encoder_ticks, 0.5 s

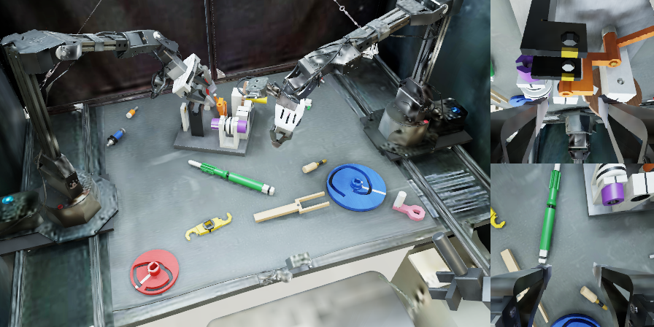R joints 8 3 14 -13 61 47, -28 -62 149, 16 24 -96, 84 -54 0, 50. L joints 40 7 18 -43 53 -96, 180 58 145, -25 -58 -78, 93 -38 -1, 50. Camera -712 228 864, 64 -19 -74, -29 -96 0
2144,2078,2202,1905,2745,2583,50,2506,2128,2258,1555,2649,961,50

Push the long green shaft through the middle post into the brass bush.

2168,2209,2128,1856,2689,2705,50,2524,2105,2250,1567,2679,956,50
